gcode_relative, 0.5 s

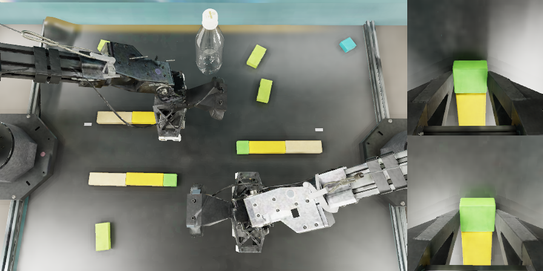R -117 -83 19, 0 1 -100, 100 0 0, 29. L 103 80 18, 0 0 -100, -100 2 0, 29. Camera -134 0 704, 27 1 -96, 2 -100 -1

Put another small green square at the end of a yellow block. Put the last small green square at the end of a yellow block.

T1 G91 G1 X0.2 Y0.5 Z9.0 A0.2 B0.2 C0.1 S43.2
T2 G91 G1 X-0.2 Y1.0 Z9.9 A0.1 B0.0 C0.5 S43.5
